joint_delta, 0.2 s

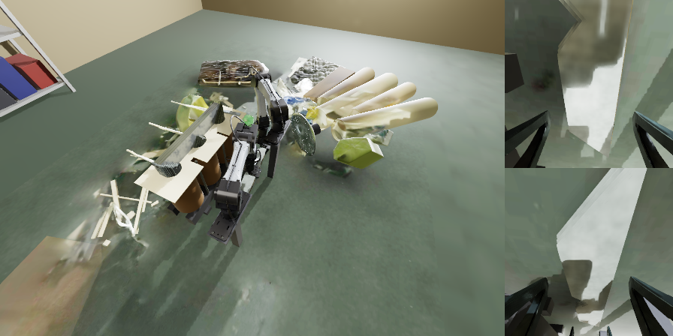R joints -48 178 61 18 -10 34, 147 -375 59, 3 22 -97, -99 -10 -5, 98. L joints -74 182 108 -15 -3 10, 121 -147 63, 6 -1 -100, -99 -10 -5, 98. Camera -187 459 1076, 25 -53 -81, -90 -43 0

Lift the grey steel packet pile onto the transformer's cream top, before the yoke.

R480512516480470474500 L500514517499479490501
